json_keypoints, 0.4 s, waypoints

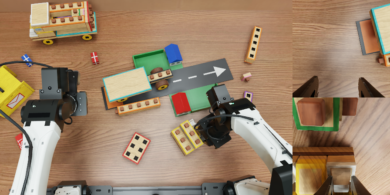R 182 -167 50, -13 20 -97, -86 -50 1, 22. L 285 250 169, 42 0 -91, 1 -100 1, 46. Camera 31 40 899, 34 -1 -94, -2 -100 0
{"right": {"points": [197.3, -190.5, 166.3, 199.9, -156.1, 49.4, 163.7, -177.3, 49.9]}, "left": {"points": [235.2, 250.4, 278.0, 285.4, 217.0, 169.1, 284.9, 283.1, 168.7]}}

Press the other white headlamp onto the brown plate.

{"right": {"points": [198.4, -193.6, 182.4, 200.8, -158.8, 65.8, 166.1, -179.2, 66.0]}, "left": {"points": [235.0, 250.3, 278.0, 285.2, 216.4, 169.1, 284.7, 283.4, 168.6]}}
